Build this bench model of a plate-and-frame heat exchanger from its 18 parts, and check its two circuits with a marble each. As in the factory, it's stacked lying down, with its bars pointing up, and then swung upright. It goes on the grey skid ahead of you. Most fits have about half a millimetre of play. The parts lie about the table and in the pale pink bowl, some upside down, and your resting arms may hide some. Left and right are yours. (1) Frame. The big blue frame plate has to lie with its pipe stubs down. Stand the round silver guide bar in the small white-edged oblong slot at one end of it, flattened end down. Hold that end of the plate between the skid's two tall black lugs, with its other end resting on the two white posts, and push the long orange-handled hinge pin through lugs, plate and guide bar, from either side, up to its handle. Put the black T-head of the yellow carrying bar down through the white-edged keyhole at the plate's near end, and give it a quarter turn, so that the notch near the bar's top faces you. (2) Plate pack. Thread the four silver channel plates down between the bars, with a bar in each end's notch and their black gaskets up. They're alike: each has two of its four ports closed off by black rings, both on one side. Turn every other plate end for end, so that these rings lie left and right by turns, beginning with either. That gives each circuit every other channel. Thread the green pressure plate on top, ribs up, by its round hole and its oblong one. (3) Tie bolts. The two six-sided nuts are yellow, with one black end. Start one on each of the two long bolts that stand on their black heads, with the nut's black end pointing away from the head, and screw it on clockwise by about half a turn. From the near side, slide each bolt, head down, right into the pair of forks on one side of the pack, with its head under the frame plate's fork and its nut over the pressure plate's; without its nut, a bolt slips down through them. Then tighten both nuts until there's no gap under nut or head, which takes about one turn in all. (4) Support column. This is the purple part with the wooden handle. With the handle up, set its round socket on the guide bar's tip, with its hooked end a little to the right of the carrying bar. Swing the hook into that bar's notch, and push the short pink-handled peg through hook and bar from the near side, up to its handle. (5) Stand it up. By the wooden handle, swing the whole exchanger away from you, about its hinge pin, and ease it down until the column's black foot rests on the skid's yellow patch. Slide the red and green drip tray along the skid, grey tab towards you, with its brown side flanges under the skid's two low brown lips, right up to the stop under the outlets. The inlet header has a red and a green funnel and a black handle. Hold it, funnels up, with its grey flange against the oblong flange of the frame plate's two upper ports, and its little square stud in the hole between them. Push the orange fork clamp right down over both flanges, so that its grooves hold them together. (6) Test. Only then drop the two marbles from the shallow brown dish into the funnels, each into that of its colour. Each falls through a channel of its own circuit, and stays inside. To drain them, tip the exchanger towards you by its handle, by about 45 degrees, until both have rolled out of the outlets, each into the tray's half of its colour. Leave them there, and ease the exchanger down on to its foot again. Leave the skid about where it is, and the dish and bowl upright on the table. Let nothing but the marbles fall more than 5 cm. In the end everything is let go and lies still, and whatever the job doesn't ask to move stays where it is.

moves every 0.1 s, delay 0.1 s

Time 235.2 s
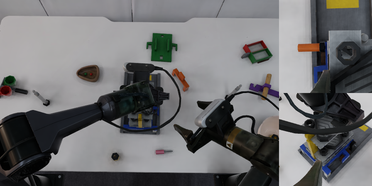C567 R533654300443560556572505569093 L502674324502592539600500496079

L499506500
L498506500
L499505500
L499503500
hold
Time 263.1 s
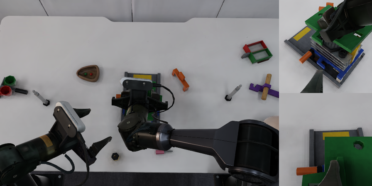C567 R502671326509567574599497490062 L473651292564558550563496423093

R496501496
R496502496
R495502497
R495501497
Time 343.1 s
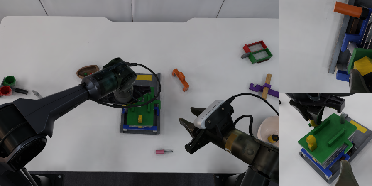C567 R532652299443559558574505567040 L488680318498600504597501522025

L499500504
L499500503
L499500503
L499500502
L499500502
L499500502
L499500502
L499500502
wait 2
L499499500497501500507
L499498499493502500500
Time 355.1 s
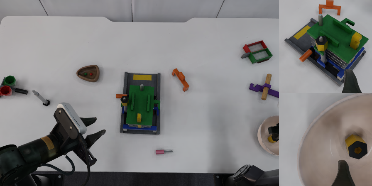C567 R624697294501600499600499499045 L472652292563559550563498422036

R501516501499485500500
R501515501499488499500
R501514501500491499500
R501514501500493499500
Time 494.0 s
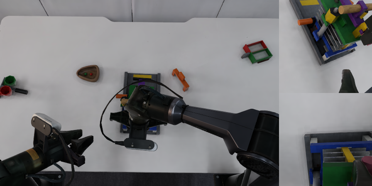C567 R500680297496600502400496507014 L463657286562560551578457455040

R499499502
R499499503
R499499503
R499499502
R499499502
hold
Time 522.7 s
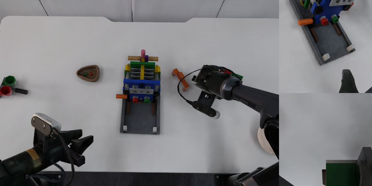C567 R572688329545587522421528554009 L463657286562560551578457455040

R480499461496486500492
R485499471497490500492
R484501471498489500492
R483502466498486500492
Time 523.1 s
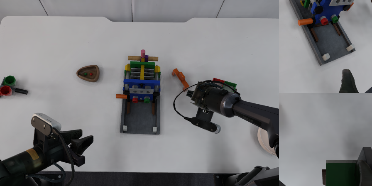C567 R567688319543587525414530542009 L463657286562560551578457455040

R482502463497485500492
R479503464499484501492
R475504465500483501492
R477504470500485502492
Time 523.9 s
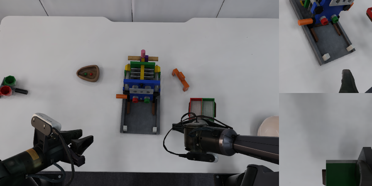C567 R551689300529588539404527510009 L463657286562560551578457455040

R469503492503494504492
R463503495503495505492
R454503495504495506492
R461502496504496506492
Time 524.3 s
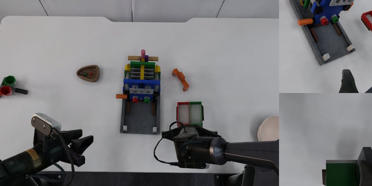C567 R541691297523587543403523504009 L463657286562560551578457455040

R461502496503498506492
R459503496503498507492
R453504495504498508492
R462503496503498507492
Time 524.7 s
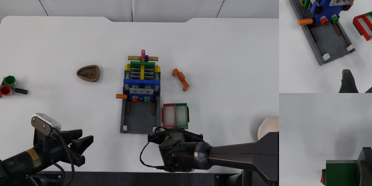C567 R529692296516587547402517502009 L463657286562560551578457455040

R462504495503499507492
R459505494502500507492
R454506493503500508492
R463504495502500507492
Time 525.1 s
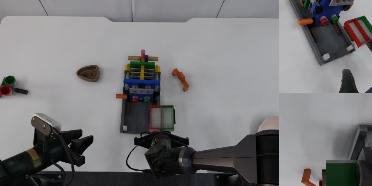C567 R517694294510587549401511502009 L463657286562560551578457455040

R468504495502500506492
R471504495501500505492
R471504495501500505492
R474504495501500505492
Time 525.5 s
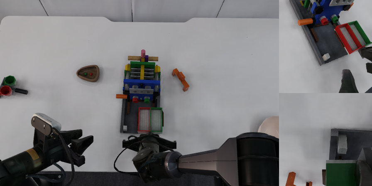C567 R509696293506586550400506503009 L463657286562560551578457455040

R478503496501500505492
R483505497501500504492
R487506498501500503492
R489507499
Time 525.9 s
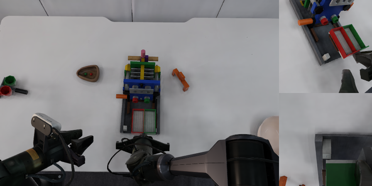C567 R505698292504586551400503504009 L463657286562560551578457455040

R490507500
R490507500
R490506500
R492504500
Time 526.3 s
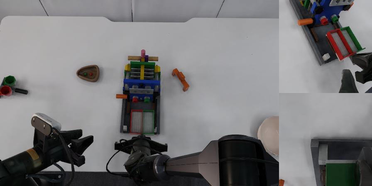C567 R503700292504586551400503503009 L463657286562560551578457455040

R493502500
R494500500
R494499500
R494499500
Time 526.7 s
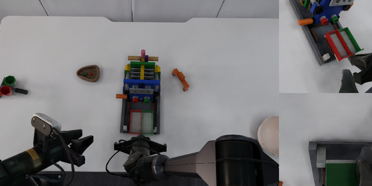C567 R503701292504586551400502503009 L463657286562560551578457455040

R494499500
R496500499
R497500499
hold
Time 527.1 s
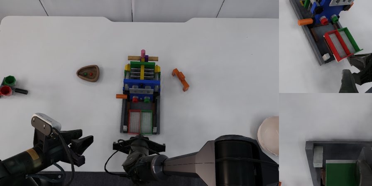C567 R502701292503586551400501504009 L463657286562560551578457455040

hold
hold
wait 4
R500503500500500501492
R500507499
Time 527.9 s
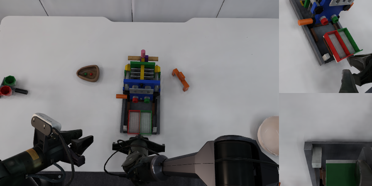C567 R501701292502586551400501503009 L463657286562560551578457455040

R500511499
R502515499499501500492
R504518500
R505521500
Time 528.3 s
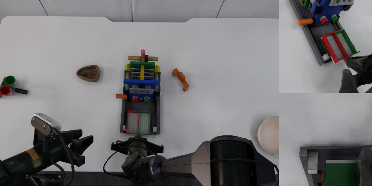C567 R500703292501585552400498506009 L463657286562560551578457455040

R506522500
R505524500498497497492
R505523503497496496492
R506521505496496496492
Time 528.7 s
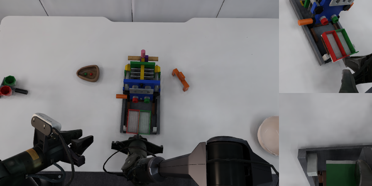C567 R500704293501584555400497507009 L463657286562560551578457455040

R506520507496497497492
R506519509496497497492
R506517512496497497492
R506506516499498497492
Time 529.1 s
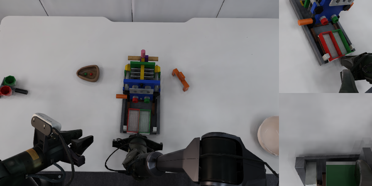C567 R500709296501586551400498505009 L463657286562560551578457455040

R506502519
R506501519
R504500516
R504501514
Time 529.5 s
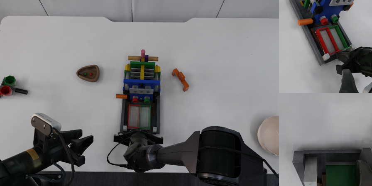C567 R501709301501586551400499504009 L463657286562560551578457455040

R504501512
R503501510
R503501510
R503502510
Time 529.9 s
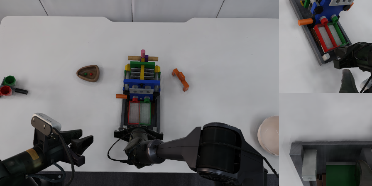C567 R501709304501586551400499504009 L463657286562560551578457455040

R504502509
R504502507
R504502506
R504502506
R504502506
R504502506
R504502506
R504502506
R504502506
R504502506
R504502506
R504502506
R504502506
R504502506
R503499499
R503497491499501498493
R503497485
R504497480498501499493
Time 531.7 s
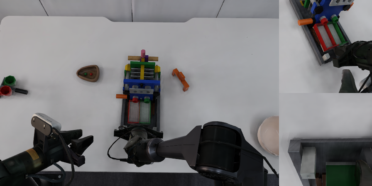C567 R501709303502586551400500504009 L463657286562560551578457455040

R504496479497501499493
R505496480497501499493
R506496481497501499493
R506497483
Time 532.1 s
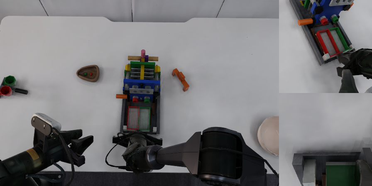C567 R500709296501588548400499504009 L463657286562560551578457455040

R506497488
R507497490498501498492
R506497489
R505497487
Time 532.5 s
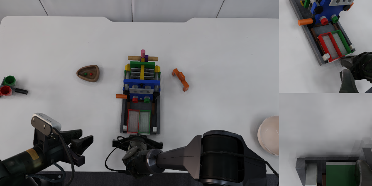C567 R501708295502588548400500505009 L463657286562560551578457455040

R504498487
R503501486496498500492
R503503489494499500492
R503503495495499501492
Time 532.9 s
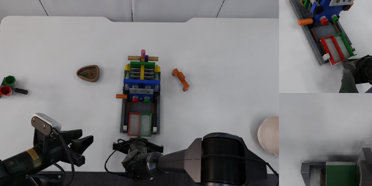C567 R501709291503589546400501505009 L463657286562560551578457455040

R502503497496499500492
R502502499
R503501499
R503500499
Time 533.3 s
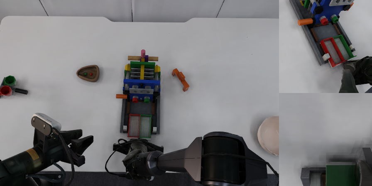C567 R501710291503590543400500505009 L463657286562560551578457455040

R502500499
R503500499
R502500499
R502500499
R503500499
R503500499
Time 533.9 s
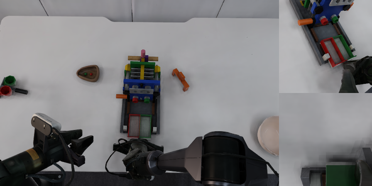C567 R501710291502590543400500504009 L463657286562560551578457455040

R502500500
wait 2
R501501502
R501501503
R501501505
R502501507
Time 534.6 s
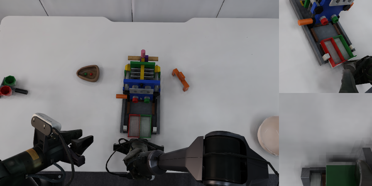C567 R501709291502591542400500504009 L463657286562560551578457455040

R502501509
R502501510
R501501512
R501501514
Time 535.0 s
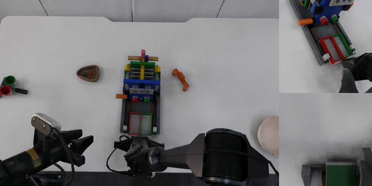C567 R502709293502591542400500504009 L463657286562560551578457455040

R500501518
R501501521
R501501522502500500492
R501501521
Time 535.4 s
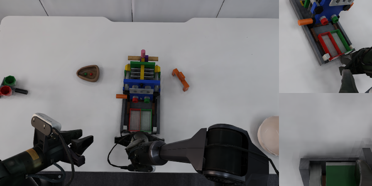C567 R502709298501591541400500503009 L463657286562560551578457455040

R500501519
R500501517
R499500516
R499500514
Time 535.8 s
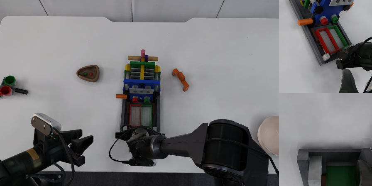C567 R502710301501591542400500502009 L463657286562560551578457455040

R499500514
R499500515
R499500514
R499500511
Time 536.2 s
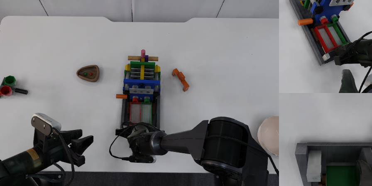C567 R502710304501591542400500503009 L463657286562560551578457455040

R499500509
R499500507
R499500507
R499500506
R499500506
R499500506
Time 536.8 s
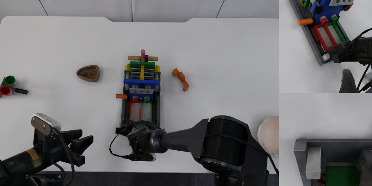C567 R502710305501591542400500503009 L463657286562560551578457455040

R499500503
R500500502
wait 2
R500500502
R500500503
R500500504
R501500506499500500492
R501500506
R500500505
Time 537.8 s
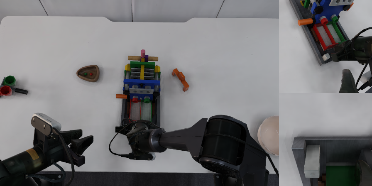C567 R502710306502591542400500504009 L463657286562560551578457455040

R501500505
R501500505
R501500505
R501500505
R501500505
R501501505
R501501505
R501500505
R501500505
R501500505
R501500505
R501500505500500500520
R501500505500500500520
R501500504500500500515
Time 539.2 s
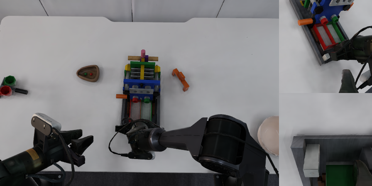C567 R502710308502590543400500505026 L463657286562560551578457455040

R500501498
R499500497
R499500497
R499500498
R499500498
R499500498
R500500498
hold
R500490494 L497502508503501508500
R500479490 L493504516506502515500
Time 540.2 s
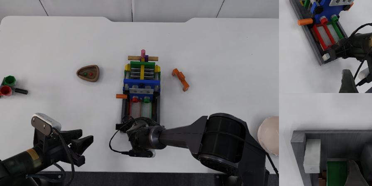C567 R502710308502591542400500504028 L463657286561561551579458455040

R500470486 L490506522507503521500
R501466484 L488507523507504523500
R504464485500502499500 L486509523507505525500
R505463486499505501500 L485510523506506525500
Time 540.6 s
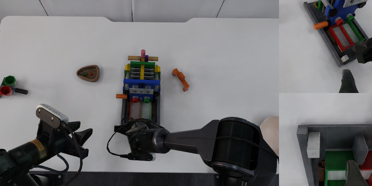C567 R502700303502591542400500505028 L460659293548570553584480450040

R510468493497512504500 L483510523505506525500
R513474499496517507500 L482509523504506525500
R515481504495520508500 L481509522502507525500
R515485508494522509500 L481510522501507525500
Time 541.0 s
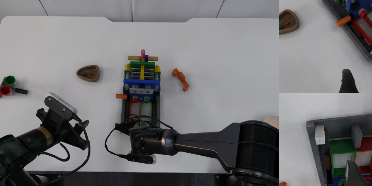C567 R504692302501593538402494518028 L456661301532578554582505443040

R516488509494523510500 L479510522500508525500
R516490509494524510500 L478511522500508525500
R516492508495524510500 L477511522499508525500
R516494508495523509500 L477511521498509525500
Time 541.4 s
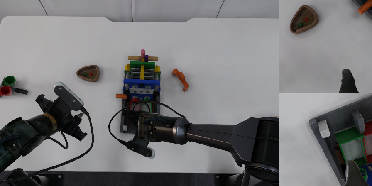C567 R508688305500595532411486543028 L450664309515584552572526436040

R516495508495523510500 L475510521496509524500
R515495509495523510500 L474511520495509524500
R514495509495523511500 L473511520494509524500
R513495509495523511500 L472512519494509523500
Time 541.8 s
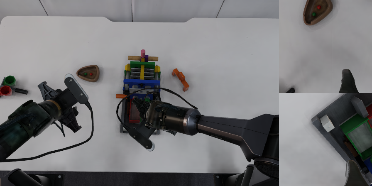C567 R513687309499596527426481564028 L444668316498588547556540427040

R513496509496523511500 L470512519493509523500
R512496510496523511500 L469512518492510523500
R512496510496523511500 L468512517490510523500
R512495511497523511500 L467513516489509523500
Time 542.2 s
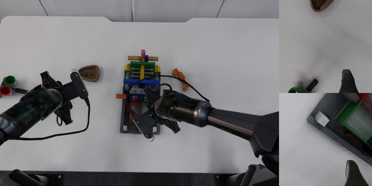C567 R517685312495597524446477581028 L436672323482590541537545419040

R512495511497523511500 L465513516488509522500
R512496511497524511500 L464513516488509521500
R512496512497524511500 L463514515487510521500
R512496512497523511500 L463515514486510521500
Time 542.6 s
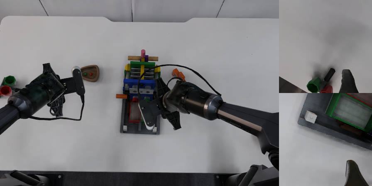C567 R521684317490597522471476593028 L426677329467588533518540410040

R512496513498523511500 L461515513485509520500
R512495513498523512500 L460515513485509519500
R513495513498523512500 L458517512484509519500
R513495514498523511500 L457518511483509518500
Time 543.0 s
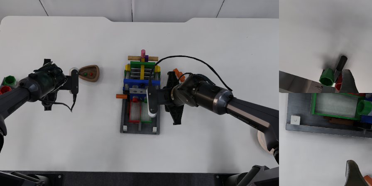C567 R525683321485596523497477597028 L416683335453585524500527404040

R508497509499517508500 L468512506488506513500
R508497508499515508500 L468513504488506512500
R509497509500516508500 L466515505488506512500
R508496509500515508500 L467515504488505512500
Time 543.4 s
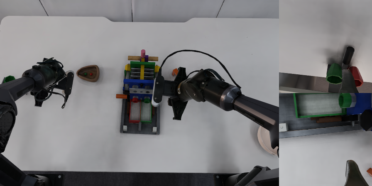C567 R528683325482595524516479596028 L406690338445581517490514402040

R510496511500517508500 L465518504489505510500
R512496512500519509500 L464521504490504509500
R510497509500515508500 L471516502493503507500
R511497511500517508500 L475517502496502504500
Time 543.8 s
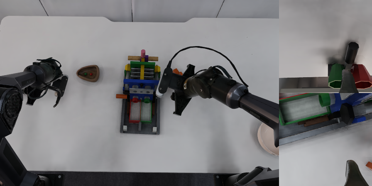C567 R531682329479594527535481592028 L396697340438578511485502401040

R513496513500519509500 L477519503
R516496516500522511500 L482514502
R517497517500523512500 L489506500
R518497518500523512500 L494500499
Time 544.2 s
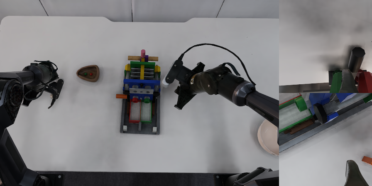C567 R536681334477592531555486583028 L392702341438578512482501402040

R518498518501524511500 L496498498
R519500519501524511500 L496498498
R520502520501524511500 L495498498
R518507521501521510500 L496498498
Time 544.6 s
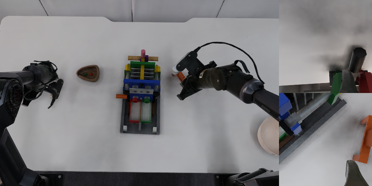C567 R542681341475589538575493566028 L392702341438578512482501402040

R514512519500518508500 L497499498
R510515516500514506500 L498499498
R507511510500510504500 L498499498
R502510507500506503500 L499499498
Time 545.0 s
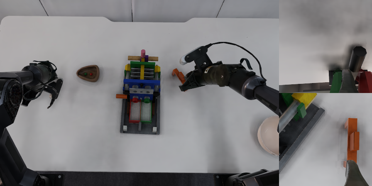C567 R546684347476587543585498553028 L391702341438577512483501402040

R499511505500503502500 L499499499
R498512504
R499511504
R499510504
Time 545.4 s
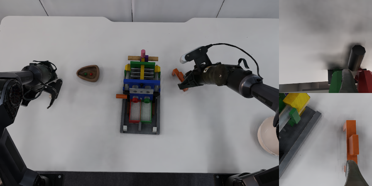C567 R545687348475587543586500551028 L391702341437577511483500401040

R499509505
R498509505
R499506504
R499502504
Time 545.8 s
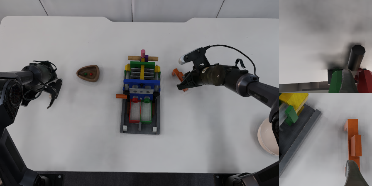C567 R545690349475587542586500550028 L391702341437577511483500401040

R499500503
R499499503
R499499503
R499499503
R500499503
